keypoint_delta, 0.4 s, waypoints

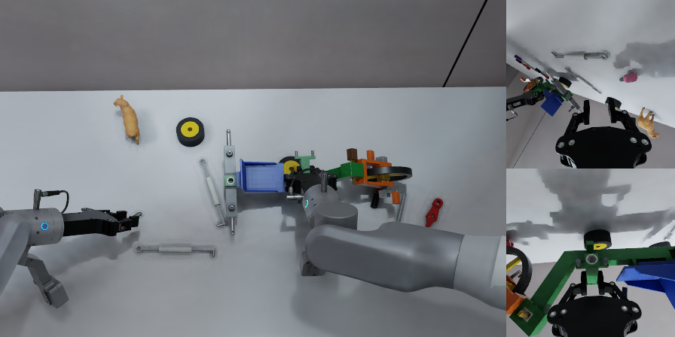R 96 960 461, -7 71 71, -100 -5 -6, 16. L -226 970 376, 65 68 34, -75 48 46, 28. Camera 1052, 0 90 44, 100 0 0

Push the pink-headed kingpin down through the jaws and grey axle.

R500500500484499499516501501 L495500506462518502450554484
